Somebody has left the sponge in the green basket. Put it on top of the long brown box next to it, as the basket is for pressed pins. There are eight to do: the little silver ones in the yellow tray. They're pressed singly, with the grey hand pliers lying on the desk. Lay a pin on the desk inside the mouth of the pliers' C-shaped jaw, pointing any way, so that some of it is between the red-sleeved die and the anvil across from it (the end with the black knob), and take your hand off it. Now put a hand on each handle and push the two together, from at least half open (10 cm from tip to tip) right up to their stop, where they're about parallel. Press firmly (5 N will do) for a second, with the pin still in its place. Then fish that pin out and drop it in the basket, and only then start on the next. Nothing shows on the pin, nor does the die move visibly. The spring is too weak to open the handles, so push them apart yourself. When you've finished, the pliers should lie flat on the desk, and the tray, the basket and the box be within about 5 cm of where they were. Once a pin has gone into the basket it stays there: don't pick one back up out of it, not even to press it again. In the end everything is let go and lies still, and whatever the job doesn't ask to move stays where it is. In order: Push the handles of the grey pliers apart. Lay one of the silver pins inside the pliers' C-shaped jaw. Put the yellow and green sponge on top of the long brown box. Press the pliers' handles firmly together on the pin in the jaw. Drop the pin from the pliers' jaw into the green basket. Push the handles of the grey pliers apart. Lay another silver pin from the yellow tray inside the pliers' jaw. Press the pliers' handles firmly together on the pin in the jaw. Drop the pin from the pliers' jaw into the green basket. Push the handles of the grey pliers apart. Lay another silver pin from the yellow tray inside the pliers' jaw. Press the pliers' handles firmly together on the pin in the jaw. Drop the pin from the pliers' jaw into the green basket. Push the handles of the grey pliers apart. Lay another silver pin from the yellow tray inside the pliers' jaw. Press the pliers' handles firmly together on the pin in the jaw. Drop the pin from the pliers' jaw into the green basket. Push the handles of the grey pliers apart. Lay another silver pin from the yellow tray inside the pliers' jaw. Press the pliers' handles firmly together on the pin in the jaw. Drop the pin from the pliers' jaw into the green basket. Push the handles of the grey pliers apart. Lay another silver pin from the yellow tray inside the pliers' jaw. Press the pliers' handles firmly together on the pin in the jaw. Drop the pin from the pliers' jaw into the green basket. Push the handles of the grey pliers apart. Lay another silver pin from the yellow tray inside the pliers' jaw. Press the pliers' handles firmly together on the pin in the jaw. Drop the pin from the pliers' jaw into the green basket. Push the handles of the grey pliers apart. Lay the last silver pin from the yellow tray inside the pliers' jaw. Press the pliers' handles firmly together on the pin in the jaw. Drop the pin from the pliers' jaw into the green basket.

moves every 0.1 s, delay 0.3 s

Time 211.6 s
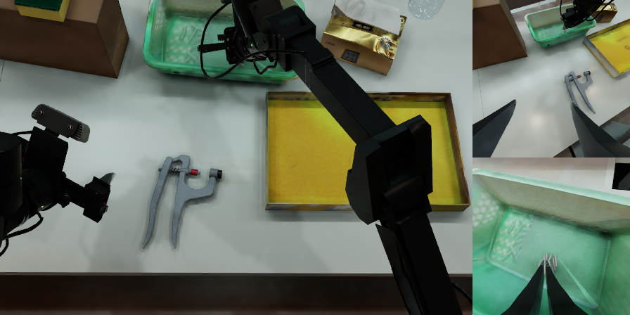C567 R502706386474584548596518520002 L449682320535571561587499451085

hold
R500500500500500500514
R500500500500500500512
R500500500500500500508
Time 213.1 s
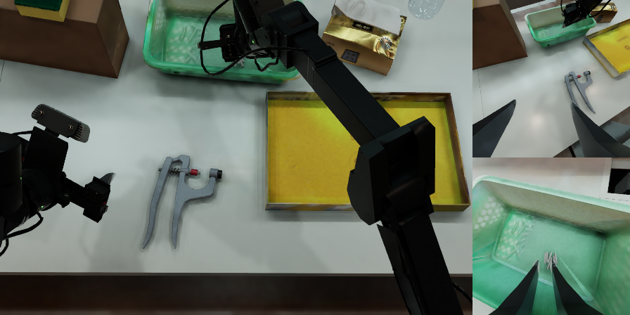C567 R503702384475584547596518520023 L449682320535571561587499451085

R529474445492499489531
R528478448493500489520
R522484462495500492517
R516491474496500495508
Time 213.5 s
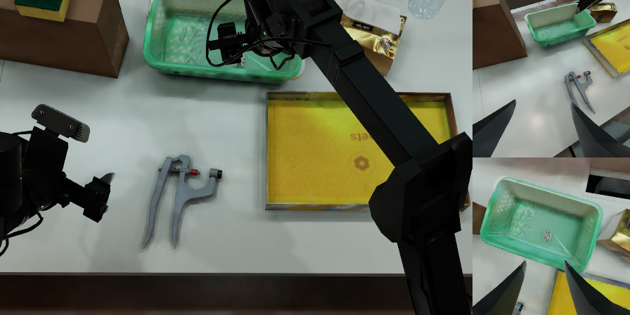C567 R509684370482589542597510520064 L449682320535571561587499451085

R509500487497500497500
R505503494498501497500
R503504498
R503503498
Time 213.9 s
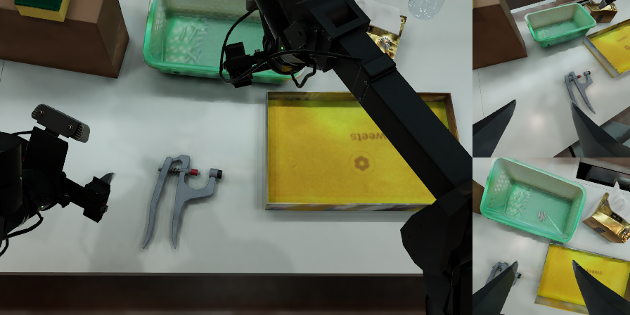C567 R516677357488592538598504521085 L449682320535571561587499451085

R502503498
R502503498
R502503499
R501503499
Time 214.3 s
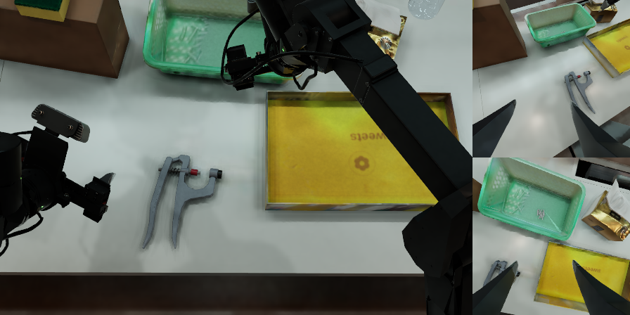C567 R516677356489592537598503521085 L449682320535571561587499451085

R501502499
hold
hold
hold
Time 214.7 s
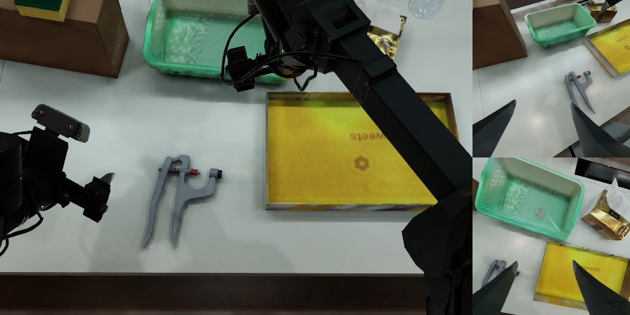C567 R517677356490592537598502521085 L449682320535571561587499451085

hold
hold
hold
hold
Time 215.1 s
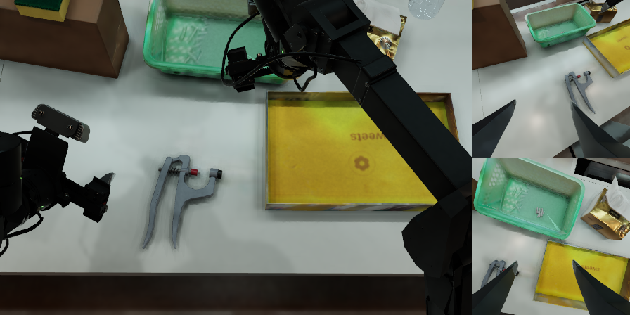C567 R517677356490593537598502520085 L449682320535571561587499451085

hold
hold
hold
hold
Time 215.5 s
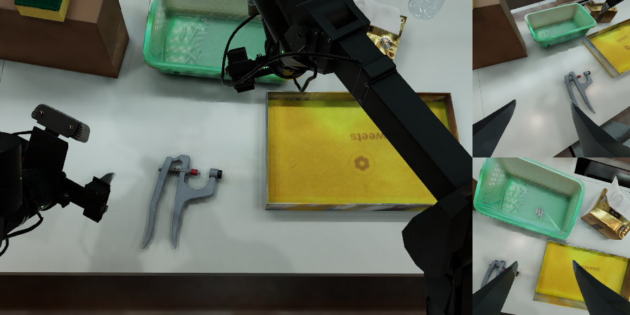C567 R517677356491593537598502520085 L449682320535571561587499451085

hold
hold
hold
hold
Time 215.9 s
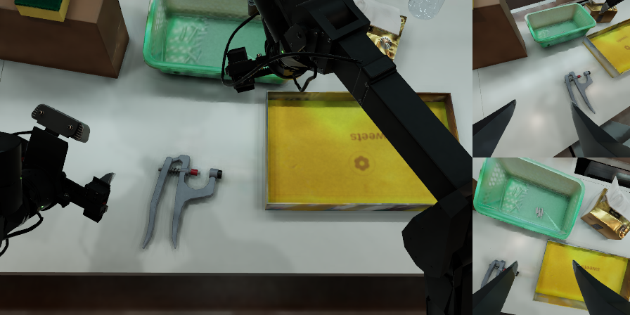C567 R517677356491593537598502520085 L449682320535571561587499451085

done
